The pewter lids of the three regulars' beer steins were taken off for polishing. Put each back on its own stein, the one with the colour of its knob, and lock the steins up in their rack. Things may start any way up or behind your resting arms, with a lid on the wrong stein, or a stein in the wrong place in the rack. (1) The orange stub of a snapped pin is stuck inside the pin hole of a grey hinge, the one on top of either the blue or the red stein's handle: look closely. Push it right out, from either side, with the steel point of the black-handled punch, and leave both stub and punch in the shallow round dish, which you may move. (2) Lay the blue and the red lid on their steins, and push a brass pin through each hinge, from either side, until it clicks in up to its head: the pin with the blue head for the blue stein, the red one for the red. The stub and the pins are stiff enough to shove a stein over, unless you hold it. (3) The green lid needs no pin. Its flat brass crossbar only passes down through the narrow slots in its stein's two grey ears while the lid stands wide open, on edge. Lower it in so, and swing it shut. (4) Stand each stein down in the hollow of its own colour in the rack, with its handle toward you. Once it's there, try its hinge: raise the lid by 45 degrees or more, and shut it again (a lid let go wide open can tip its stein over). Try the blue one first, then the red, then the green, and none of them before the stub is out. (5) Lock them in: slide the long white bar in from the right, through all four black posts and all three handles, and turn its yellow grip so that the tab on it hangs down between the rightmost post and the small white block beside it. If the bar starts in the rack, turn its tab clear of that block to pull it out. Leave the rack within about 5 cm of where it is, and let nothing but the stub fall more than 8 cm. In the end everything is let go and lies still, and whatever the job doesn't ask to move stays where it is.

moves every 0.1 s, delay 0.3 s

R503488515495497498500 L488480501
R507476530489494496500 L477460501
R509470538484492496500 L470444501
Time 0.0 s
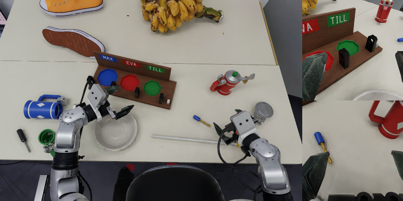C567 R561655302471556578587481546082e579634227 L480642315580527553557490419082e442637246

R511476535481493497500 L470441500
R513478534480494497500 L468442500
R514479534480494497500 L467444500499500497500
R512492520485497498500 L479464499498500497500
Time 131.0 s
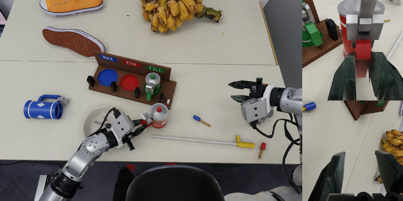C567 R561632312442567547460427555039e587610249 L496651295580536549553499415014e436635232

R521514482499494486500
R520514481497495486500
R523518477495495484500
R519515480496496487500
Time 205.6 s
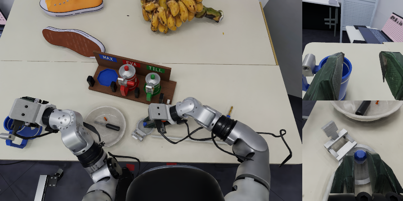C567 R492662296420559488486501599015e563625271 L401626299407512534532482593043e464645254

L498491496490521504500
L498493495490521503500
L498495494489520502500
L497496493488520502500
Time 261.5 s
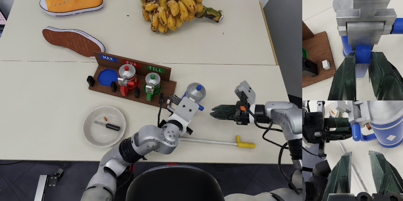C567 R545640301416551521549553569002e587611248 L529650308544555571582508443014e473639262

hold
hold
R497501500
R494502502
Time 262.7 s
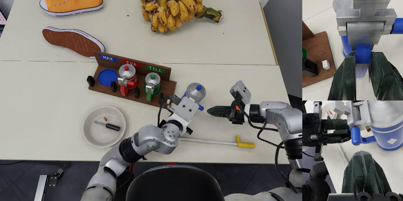C567 R543641302417551522550551570000e586613249 L529650308544555571582508443014e473639262

R493500503
R493500503 L501500499
R493500503 L502500498
R494500503 L502500499
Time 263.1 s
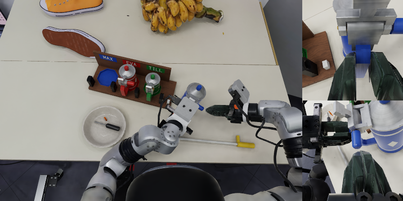C567 R541641303417551522550551570000e586613250 L529650308544555571582508443014e473639262

R494501503 L503500498
R492500504 L504500496
R493499503 L505500496
R495499501 L506500495
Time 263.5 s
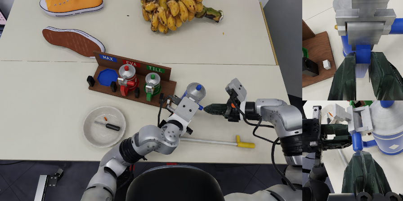C567 R540641303417552522550551570000e585614251 L529650308542555572583509445014e473639262

R496499500 L507500494498503499490
R496499500 L507500494498503498490
R496499500 L507500494498503498490
R495498500 L507500495498503498490
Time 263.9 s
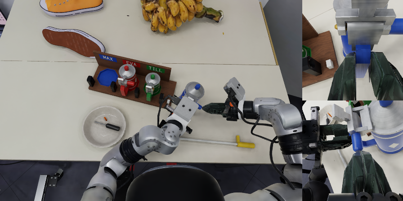C567 R539641304418552522551551569000e585614252 L528650309540555573584510446014e474640262

R496498500 L506500495499503499490
R496498500 L506500495499503499490
R496498500 L506500495499503499490
R500500500500500500500 L500500500500500500490
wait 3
R505499498
R509498496
R511497495
R509498497 L498500501
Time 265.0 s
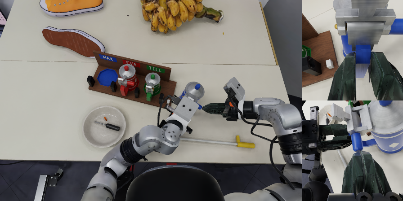C567 R540642304418552522551551569000e585614252 L528650309541555573584510446014e474640262

R508499498 L497500502
R509499497 L497500502
R511499497 L498500501
R511498497 L498500501
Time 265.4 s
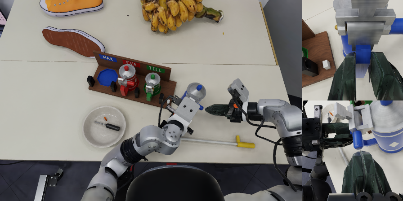C567 R542641302417551521550552570000e586613250 L529650308542555572583509445014e474640262

R510499498
R508500499
R506501500
R505501500
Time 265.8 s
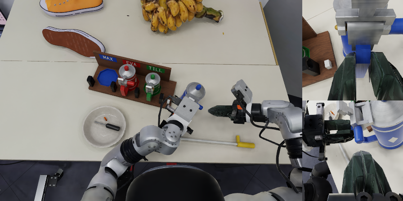C567 R544640301417551521549552570000e586612249 L529650308541555573583510446014e474640262

R505502500
R504501500
R502501500
hold
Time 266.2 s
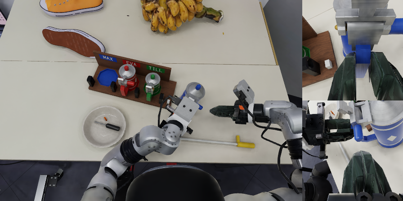C567 R544640301417551521550552570000e587611248 L529650308541555573583510446014e474640262

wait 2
L485482503498505498490
L469465506496509496490
L459451508495512495490
L461448505494514493490
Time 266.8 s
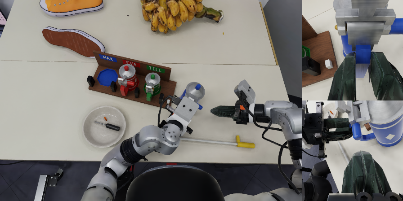C567 R545640301417552522550552569000e587611248 L527649309542556572583509445014e471638264

L461449504494515493490e452455515
L459451505493515493490e453453508
L458453507495513493490
L459454509495513492490
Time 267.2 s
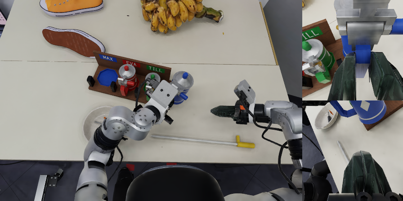C567 R545640301417552522551552569000e587611248 L513633312553556564576504435014e462630268

L448458519500507494490
L442459525503505496490
L454470522506506496490e471466477
L461479521507505497490
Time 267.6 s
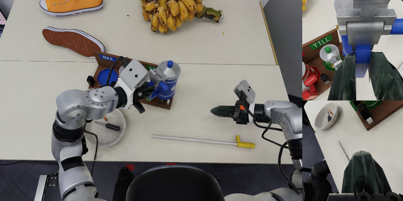C567 R545640301417552522551552569000e587611248 L495616314567555550563494422014e446613267

L463485520508502498490
L472486516507500498490
L469493517508496498490
L465500517508493498490
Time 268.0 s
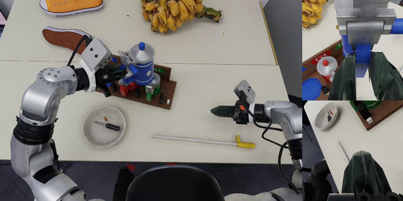C567 R545640301417552522551552569000e587611248 L481608319572550548557497418014e437604260

L457503520509490498490
L469496515508492498490
L475503512507489497490
L474514510506484496490
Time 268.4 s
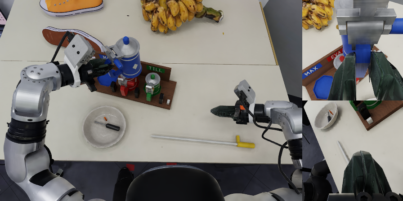C567 R545640301417552522551552569000e587611248 L470610324570546555561502421014e435605258

L477513508505484496490
L484508507507484496490
L485511508507482496490
L487510505505485496490
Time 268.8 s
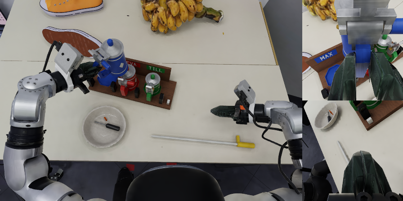C567 R545640301417552522551552569000e587611248 L462620327561545566573502431014e433610253

L485518505502483497490
L486515506504482496490
L487512506504485497490
L484521504500484498490
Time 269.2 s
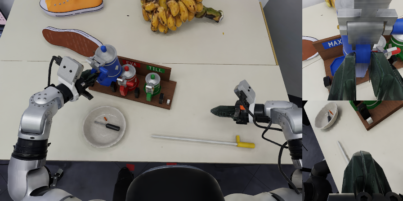C567 R545640301417552522551552569000e587611248 L458627328550542576583502444014e432616249

L484529503498484498490
L487519504502486498490
L488508505503489499490
L490508505502493500490
